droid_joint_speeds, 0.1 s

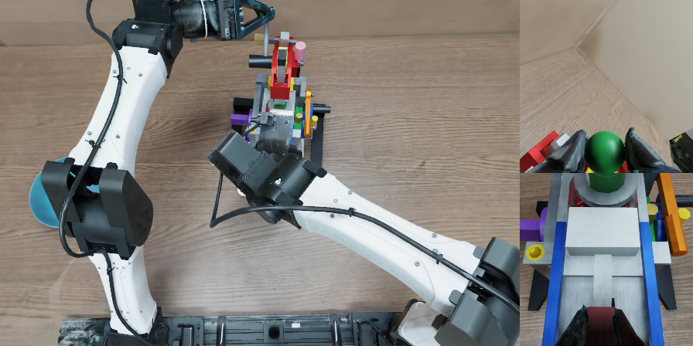R joints 52 99 79 -43 37 49, 337 -1 193, 70 -9 -71, -12 -99 1, 12. L joints -9 125 120 -17 66 -21, 522 11 346, 23 -96 -16, -70 -28 66, 22. Camera 65 26 792, 35 0 -94, -3 -100 -1

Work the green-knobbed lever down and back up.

[0.00, 0.00, 0.00, 0.00, 0.00, 0.00, 0.92, -0.01, 0.13, 0.05, 0.06, -0.04, -0.39, 0.83]
